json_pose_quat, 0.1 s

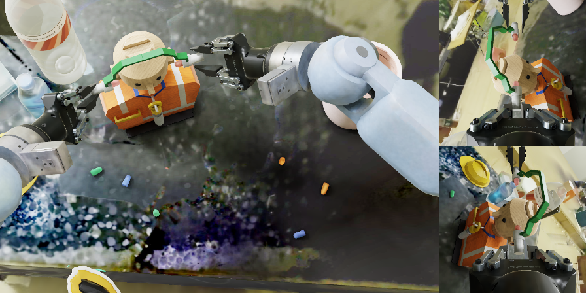R 630 -34 275, 49 65 -58, 70 10 71, 31. L 605 150 275, 66 -49 -58, -70 -10 -71, 15. Camera 160 19 1231, 30 -6 -95, -19 -98 0
{"right": {"position": [0.630, -0.034, 0.275], "rotation": [0.030, 0.492, 0.740, 0.457], "gripper": 0.031}, "left": {"position": [0.605, 0.150, 0.275], "rotation": [0.094, -0.590, 0.664, -0.451], "gripper": 0.015}}

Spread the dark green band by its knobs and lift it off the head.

{"right": {"position": [0.626, -0.038, 0.279], "rotation": [0.030, 0.492, 0.740, 0.458], "gripper": 0.032}, "left": {"rotation": [0.094, -0.590, 0.663, -0.451], "gripper": 0.000}}
